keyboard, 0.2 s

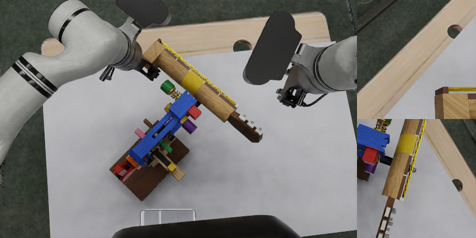R 191 675 196, -3 98 19, 40 -16 90, 30. L -66 791 268, 17 97 19, 75 0 -66, 26. Camera 1018, 0 98 19, 100 0 0

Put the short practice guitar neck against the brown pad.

L> d1 f3 s8 e2 x26
